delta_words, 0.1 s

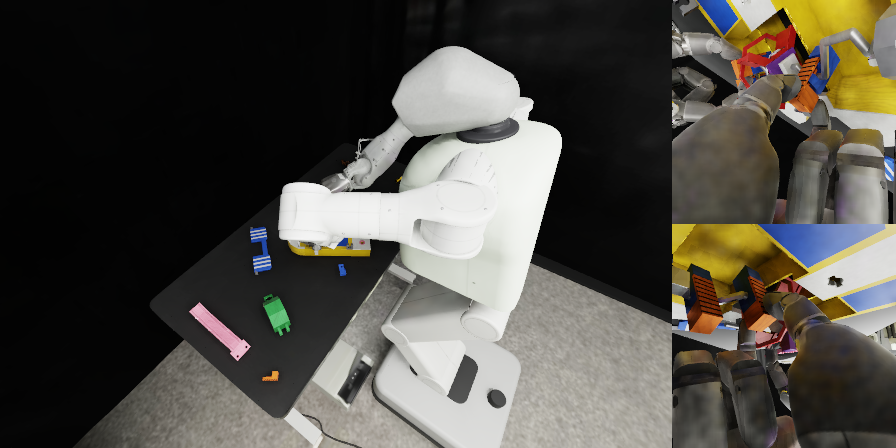R -46 863 853, -35 90 -26, 93 35 -1, 18, tips -43 -82 195, -42 -109 196, -24 -79 96, -4 -83 91, 16 -88 80. L -86 857 757, 21 83 52, -97 26 -2, 18, tips -42 81 195, -42 108 195, -25 76 100, -5 79 94, 14 83 85. Camera 935, 0 74 67, 100 0 0

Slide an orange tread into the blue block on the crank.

R right 0 close 12t500500500i500500500r500500500l500500500 L right 1 down 3 tipaway 0 close 18t500500500i500500500r500500500
